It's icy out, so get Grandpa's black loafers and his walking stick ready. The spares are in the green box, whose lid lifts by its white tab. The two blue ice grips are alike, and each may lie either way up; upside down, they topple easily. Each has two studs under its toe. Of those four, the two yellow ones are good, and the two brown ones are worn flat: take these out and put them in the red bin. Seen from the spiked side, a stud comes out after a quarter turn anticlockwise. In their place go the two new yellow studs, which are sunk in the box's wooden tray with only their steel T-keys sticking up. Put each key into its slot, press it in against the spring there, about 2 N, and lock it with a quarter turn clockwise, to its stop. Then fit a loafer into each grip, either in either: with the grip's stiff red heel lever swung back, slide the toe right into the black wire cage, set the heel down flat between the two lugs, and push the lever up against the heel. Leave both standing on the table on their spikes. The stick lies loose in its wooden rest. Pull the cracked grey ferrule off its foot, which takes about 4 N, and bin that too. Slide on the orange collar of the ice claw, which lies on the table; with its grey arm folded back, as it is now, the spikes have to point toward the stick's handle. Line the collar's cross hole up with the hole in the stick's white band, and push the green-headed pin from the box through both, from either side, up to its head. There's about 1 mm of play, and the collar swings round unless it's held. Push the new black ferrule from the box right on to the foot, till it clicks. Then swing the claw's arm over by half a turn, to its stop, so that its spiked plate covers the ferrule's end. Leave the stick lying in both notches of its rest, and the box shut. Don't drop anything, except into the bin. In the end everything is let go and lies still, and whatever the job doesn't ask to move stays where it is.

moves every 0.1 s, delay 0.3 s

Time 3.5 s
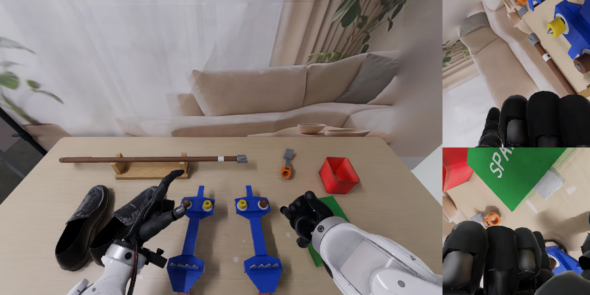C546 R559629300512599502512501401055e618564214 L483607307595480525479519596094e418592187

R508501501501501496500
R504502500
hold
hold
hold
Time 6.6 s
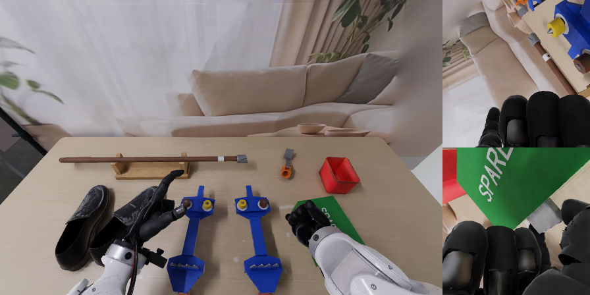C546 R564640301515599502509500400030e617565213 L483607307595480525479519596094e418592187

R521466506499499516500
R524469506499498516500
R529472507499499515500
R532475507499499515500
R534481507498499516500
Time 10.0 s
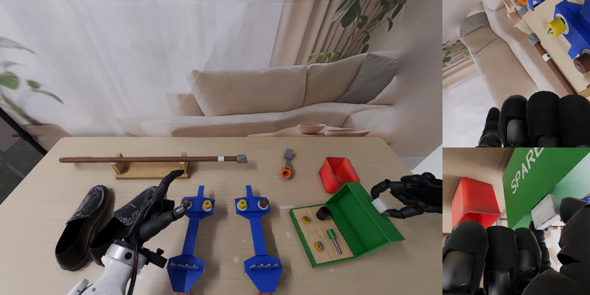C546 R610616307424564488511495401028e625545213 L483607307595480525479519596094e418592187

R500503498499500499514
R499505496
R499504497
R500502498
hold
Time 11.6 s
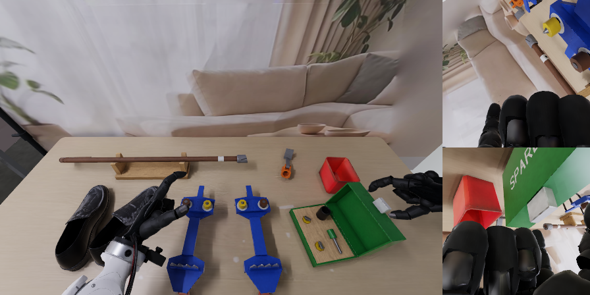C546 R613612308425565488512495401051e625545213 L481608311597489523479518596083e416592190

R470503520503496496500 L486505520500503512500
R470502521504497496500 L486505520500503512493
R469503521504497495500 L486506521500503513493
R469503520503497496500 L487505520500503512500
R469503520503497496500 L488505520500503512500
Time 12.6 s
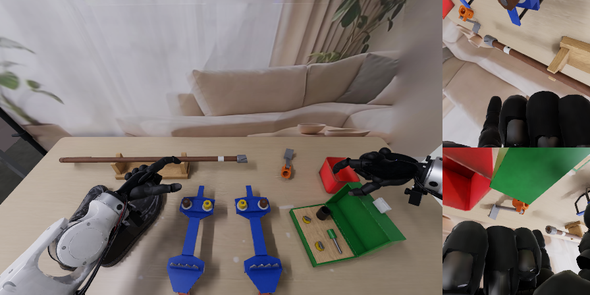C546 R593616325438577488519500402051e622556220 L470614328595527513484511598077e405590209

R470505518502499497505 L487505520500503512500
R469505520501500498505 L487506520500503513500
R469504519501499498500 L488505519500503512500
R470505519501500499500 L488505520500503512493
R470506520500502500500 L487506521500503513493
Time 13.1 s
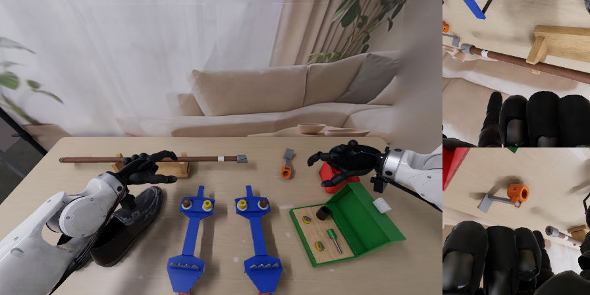C546 R578619336444582489522502402055e616563228 L463618338587549507487508599069e402587221

R471506519 L487505520500503512500
R471505519500503501500 L487505519499503512500
R471506520500505501500 L486506520499503512500
R471506518499504502500 L487504520500503511500
R471506518499504503500 L488505520500503512492
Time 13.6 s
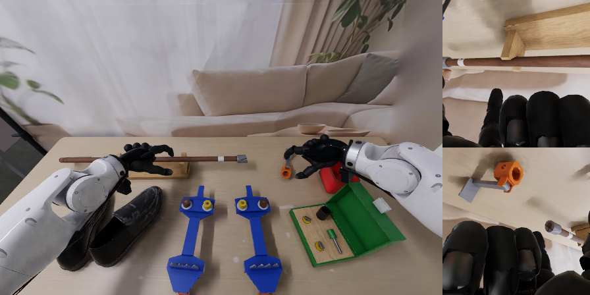C546 R565622345445583491520502402055e609570236 L458621347576565503491506599062e402584231

R471507520499505502500 L489506520500503513492
R471507519499504502500 L490505519500503511500
R471506519499504503500 L489505519499503511500
R472506519498505503500 L488506520499502512500
R473506517499505503500 L490504519500502511500
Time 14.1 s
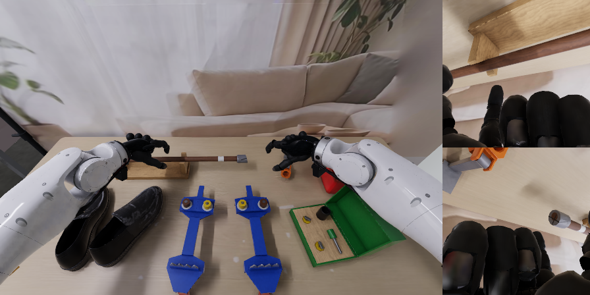C546 R549626356441580495511502401055e599575244 L451624357559581499496504600054e404580243

R483503511499503501500 L495502511500502506500
R487503509499502501500 L495502509500502505492
R488503510500503501500 L494504509500501506492
R486503509 L496503509500501506500
R488503507499502501500 L497502508499501505500
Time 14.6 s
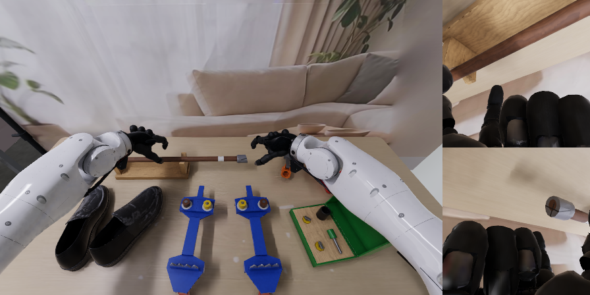C546 R539628363438578498504500400055e589578251 L446627364545589497499504600049e407576251

R491501507 L497501506499501503500
R493502505 L497501505500501503500
R494501505500501501500 L497502504500501503500
R493501504 L499501505500501502500
R493501504499501501500 L499501505500501502500
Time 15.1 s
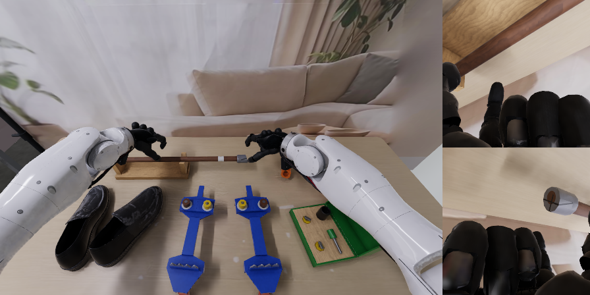C546 R534629367437577499501499400055e585578254 L444628368537593496500505600046e409574255

R494501504 L499501504500501502500
R496500503 L500500502
hold
hold
hold
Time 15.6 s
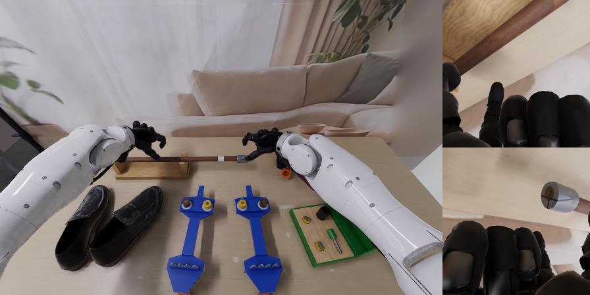C546 R531630368436576499499499400055e582578255 L443628370534594495501505600046e410574256

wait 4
R494507500 L503509500
R489513499 L505515500
R488514499 L506518498
R491512499 L504515498
R494509500 L503512498
R494506500 L502510499
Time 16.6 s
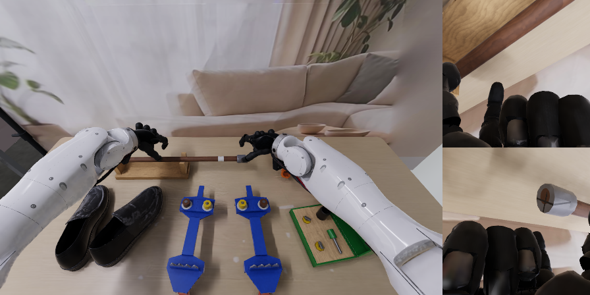C546 R527633368436576499499499400055e579579256 L445632370534594495502504600046e411574257

R495506500 L502509499
R495506500 L502509499
R496506500 L502509499
R496505500 L502509498
R497503500500501500460 L501506498500500500460
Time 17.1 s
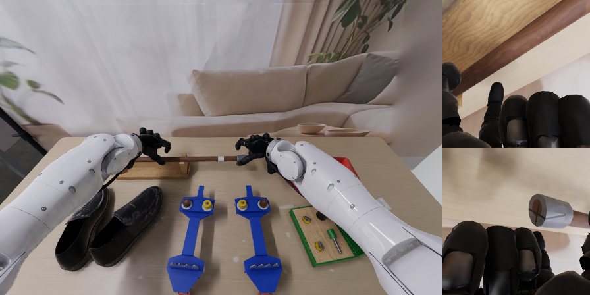C546 R524637368436577499499499400055e576580257 L447637370534594495502505600046e413575257

R499501500501501500460 L500503499500500500460
R499500500501500500469 L499501500500499501485
R500500499500500500475 L499501499500499501485
R500500499500500500475 L500501499500500500485
R500500499500500500475
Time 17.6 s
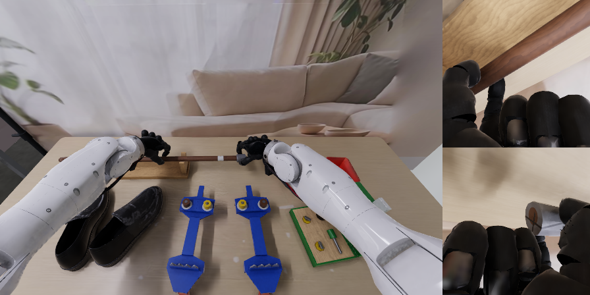C546 R523638369436577501498499400028e575580257 L447639369534594495502504600019e414576257

hold
hold
hold
hold
R504500500
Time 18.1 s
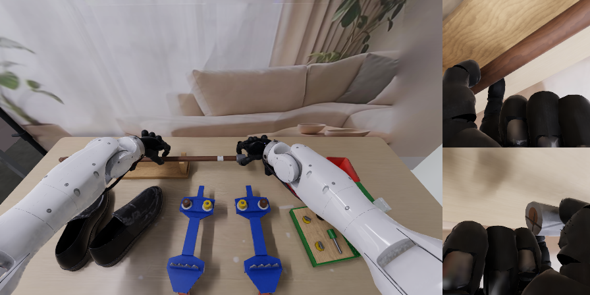C546 R523638368436577500499499400028e575580257 L447639369534594496502504600019e414576257

R507500500
R510500501
R513500502
R518500502
R518500502
R515500502
R508500501
R507499501
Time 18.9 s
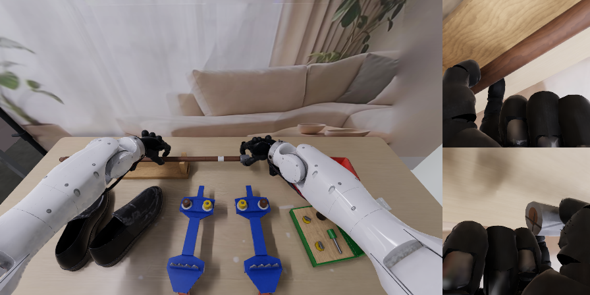C546 R528638368436577500499499400028e577580256 L448639369534594496502504600019e414576257

R507499501
R508499501
R509499501
R509499501
R506499501
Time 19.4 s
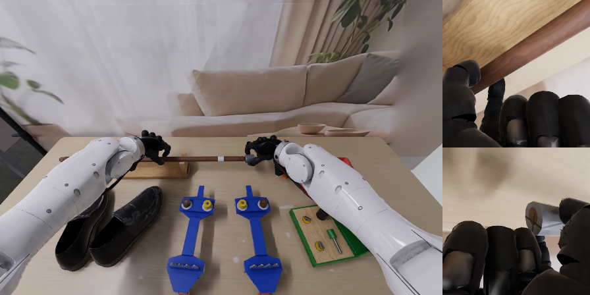C546 R532639368436577500499499400028e579579256 L448639369534594496502504600019e414576257

R503499501
hold
hold
hold
hold
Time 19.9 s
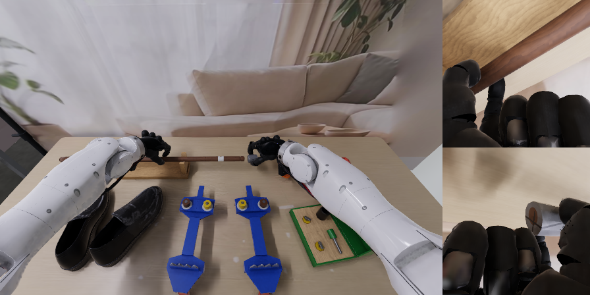C546 R535639368436577500498499400028e580579256 L448639369534594495502504600019e414576257

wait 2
L499500500500500500530
L499500500500500500530
L499500500500500500521
L503497501
L504497501
L503498501
L502499501
hold
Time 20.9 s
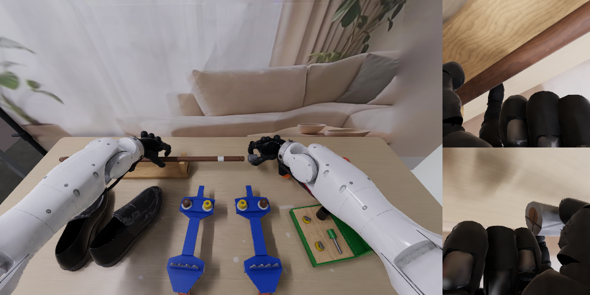C546 R535638368436577500498499400028e581579256 L447639369534594495501505600041e414576257

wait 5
R511490498499502501490 L499495500
R522480497498504501490 L497490501
R527477498498504500490 L495488501
R527485495497506501490 L494488501
R531492493496509502490 L495489501
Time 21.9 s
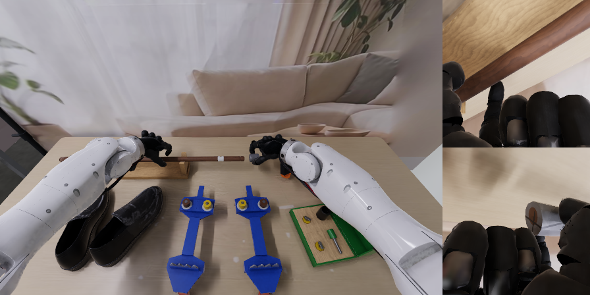C546 R538636368435576501497498400028e583579255 L447638369534594495502505600041e414576257

R535497491495510502490 L494489501
R521497495497506501490 L496492501
R521497495497506501490 L496492501
R526496492496508502490 L496490501
R537496492495510501490 L494488501
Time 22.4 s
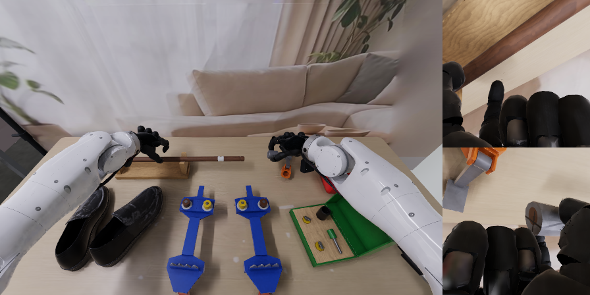C546 R554630365434575505483491402028e592578248 L445633369534594495502504600041e411575257

R521498495497506501490 L496492501
R520497495497506501490 L497497500
R527497492496508502490 L498499500
R537495492495510501490 L498499500
R522498495497506500490
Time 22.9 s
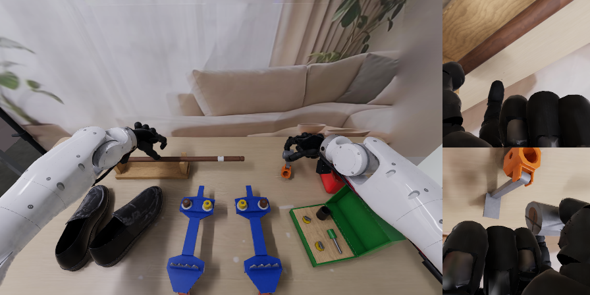C546 R566628362432573508471484406028e597577244 L444630370534594495502504600041e410574257

R520497495497506501490
R527497493496508502490
R537495492495511501490
R522497495497506501490
R520498495497506501490
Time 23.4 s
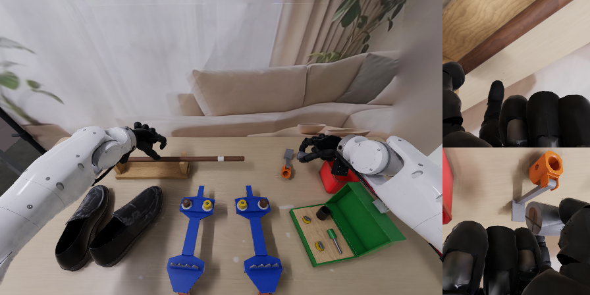C546 R581626358432572513458477412028e602575240 L444630370534594495502504600041e410574256

R528498493495508502490
R537496492495510502490
R523497495497507501490
R522499494497507501490
R524499493496507501490
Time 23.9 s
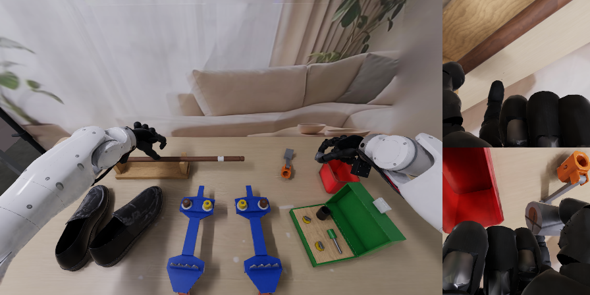C546 R596624355432571518447469421028e606573238 L444630370534594495502504600041e410574256

R529497494496508501490
R522498496497506501490
R514498497498504501490
R509504498498503501490
R507509498
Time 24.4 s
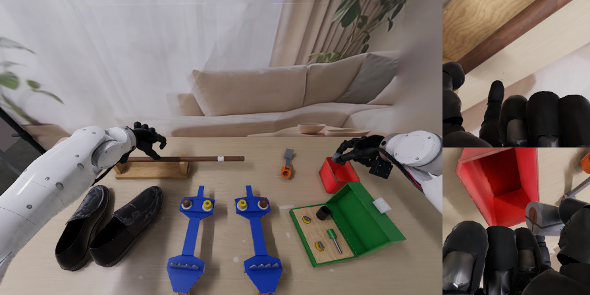C546 R607623353433571522439464430028e608571236 L444630370534594495502504600041e410574256

R505511498499502500490
R502510498
R502509498499501500490
R503509498498501500490
R502509498
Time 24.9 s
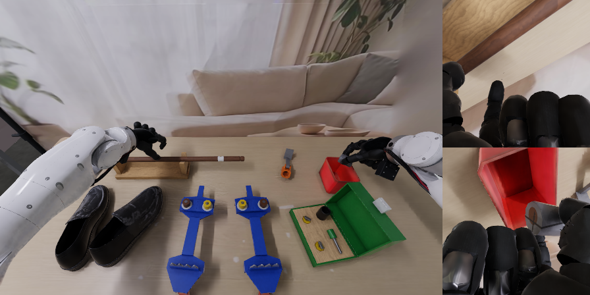C546 R611625352433571524436463433028e608571237 L444630370534594495502504600041e410574256

R501508499
R500505499
R499503499
R498502500
R498502500
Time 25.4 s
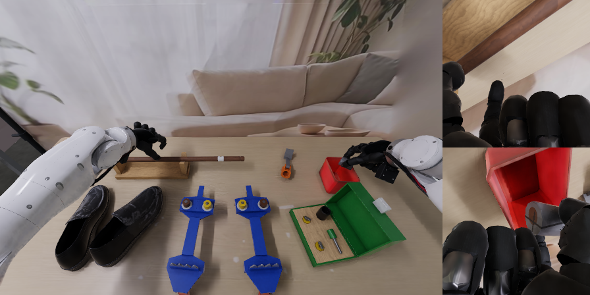C546 R613628351434571524435462434028e608571237 L444630370534594495502504600041e410574256

R498502500
R498501500
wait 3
R500500500500501500529
R500500500500501500529
R500500500500500500523
hold
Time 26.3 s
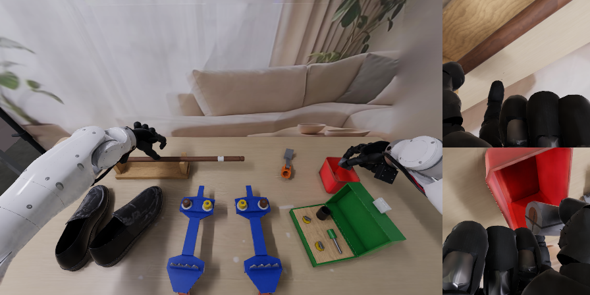C546 R613628351434571524435462434029e607571237 L444630370534594495502504600041e410574256

hold
hold
hold
hold
hold
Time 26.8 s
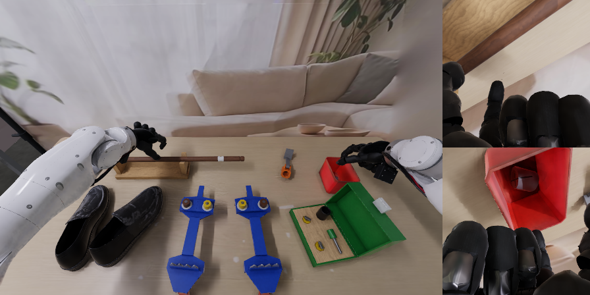C546 R613629351434571524435462434052e608571237 L444630370534594495502504600042e410574256

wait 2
R497487500501496498500
R494475500503492495500
R491480502505487492500
R488494501505483490500
R487502500504483490500
R488500501504483490500
R487499502505483490500
R486499502505484490500
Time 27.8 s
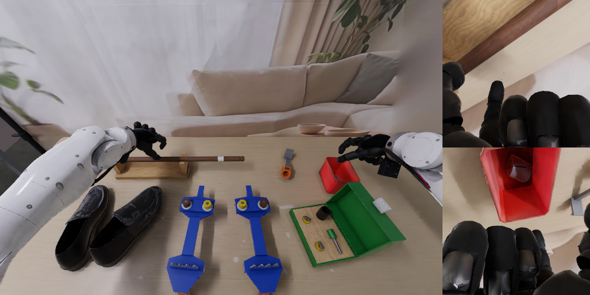C546 R609622352439578515446473420052e610569236 L444630370534594495502504600042e410574256

R484500501505484490500
R483500501505483490500
R482500501505483490500
R482500502504483490500
R481500502504483490496
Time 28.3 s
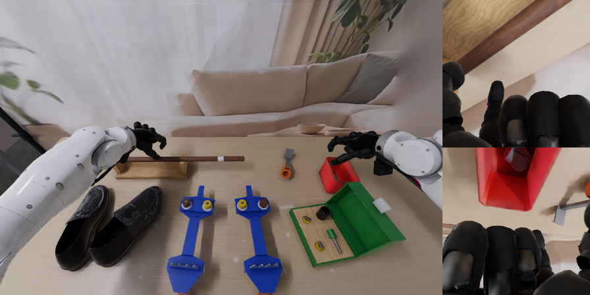C546 R601622353452588505471490405052e611567236 L444630370534594495502504600042e410574256

R481500502505483490500
R480501502505483490500
R480500502505483491500
R480500502505483491500
R480500501504483490500
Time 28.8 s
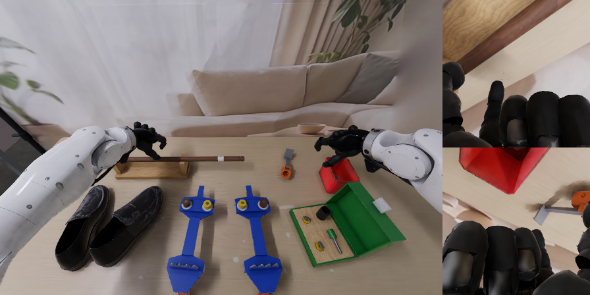C546 R593622355469595501500501400050e610566238 L444630370534594495502504600042e410574256

R479500501504483490500
R479500502505483491500
R480501502505483491495
R480501501504483491495
R481501501504484490500
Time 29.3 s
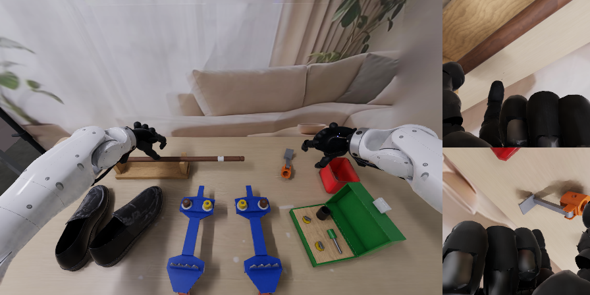C546 R584622356487599503531507405050e609565241 L444630370534594495502504600042e410574256

R482502502504484490500
R481505501504483491500
R483508501504483491500
R485512500504483490500
R485514500504484490500
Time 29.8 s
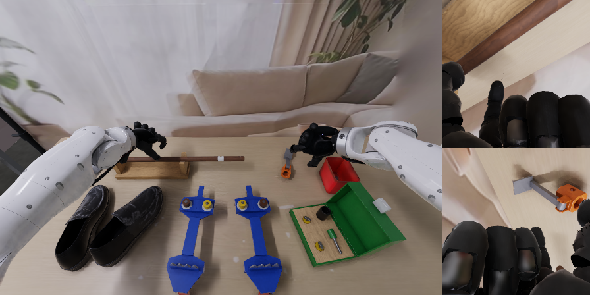C546 R576623357502600509556506417045e608564245 L444630370534594495502504600042e410574256

R487516501504485491500
R490516501503487493500
R493514500502490494500
R496508499501495497500
R496506499501496498500
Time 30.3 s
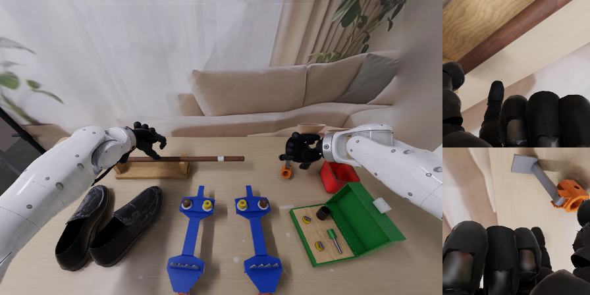C546 R569629358516597520579500439045e605562250 L444630370534594495502504600042e410574256

R497507500502495497500
R496508500501494497500
R496508500501494497500
R496507500501495497500
R496508499501495497500
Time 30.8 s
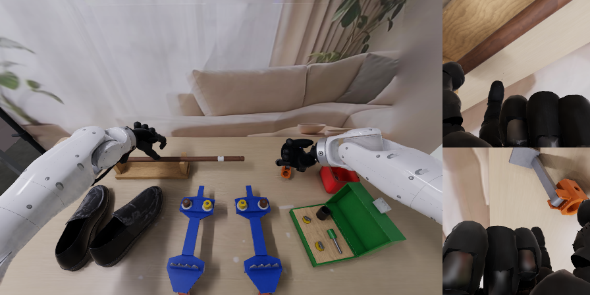C546 R567633358520595524585496447045e603562252 L444630370534594495502504600042e410574256

R497505500501497498500
R499502500
hold
hold
hold
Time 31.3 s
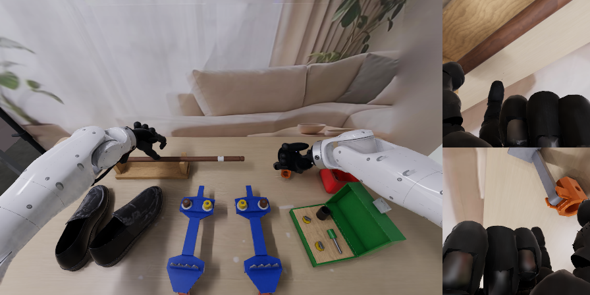C546 R566635359522594527588493452045e601563254 L444630370534594495502504600042e410574256

hold
R501508502
R502515503
R503517502
R504514502
R503512502499500499500
R501507501
R500505501
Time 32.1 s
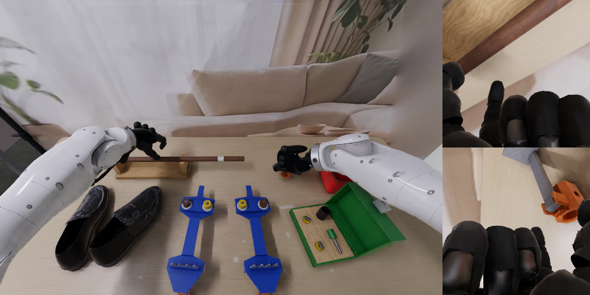C546 R567641360522594528588494452045e598564256 L444630370534594495502504600042e410574256

R501505501
R502507501
R502507502
R502507502
R501504501500500500460
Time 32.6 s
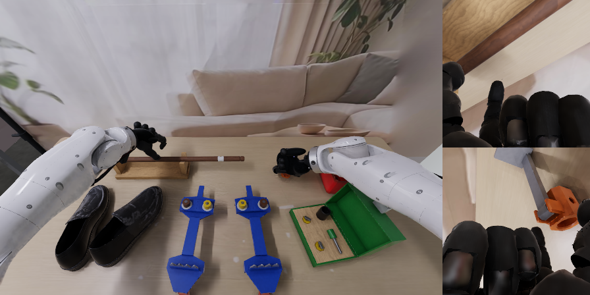C546 R567644361523594527588493453045e596565258 L444630370534594495502504600042e410574256

R500501500500500500460
R500500500500500500476
R500500500500500500476
R500500500500500500476
hold
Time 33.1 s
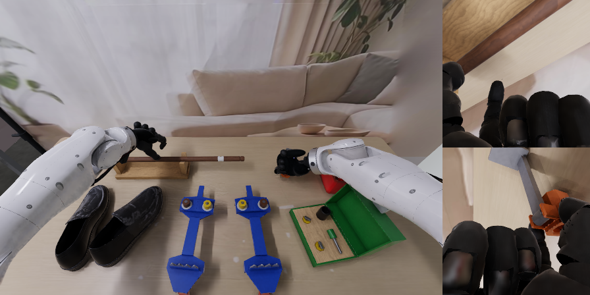C546 R568646361523593527588492452027e594565259 L444630370534594495502504600042e410574256

hold
hold
hold
R500500500500500500518
R500500500500500500518
R500500500500500500515
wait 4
R499502499
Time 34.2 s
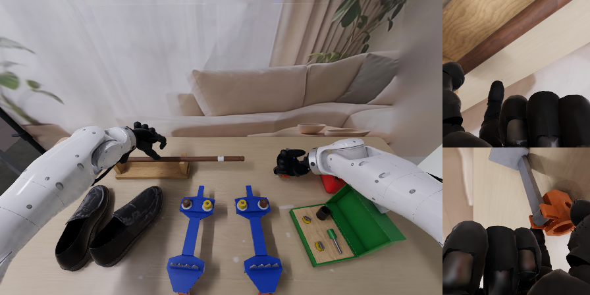C546 R568646361523593527588492452039e594565258 L444630370534594495502504600042e410574256

R499505497
R498506497
R498507496
R498507497
R499507496
R499504498499500500460
R500502499499500500460
R500501499500500500474
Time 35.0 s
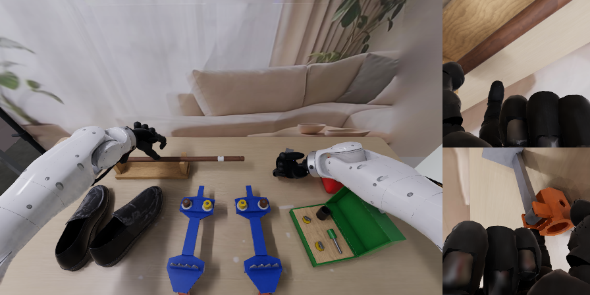C546 R567648360523593527588492452039e594566258 L444630370534594495502504600042e410574256

R500501499500500500473
R500500499500500500473
hold
hold
hold
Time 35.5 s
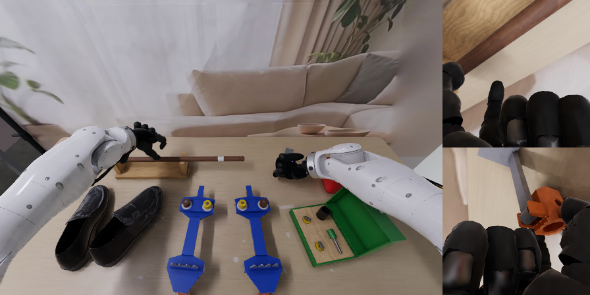C546 R567649360523593527588492453029e594566258 L444630370534594495502504600042e410574256

hold
R501484500 L504479499500505501500
R500468500 L508457497500511503500
R491458498503495501490 L510442500502514503500
R480458492505491501490 L509442500503514503500
R476471487506488501490 L508451500502512503500
R473481486507487501490 L508457500502510503500
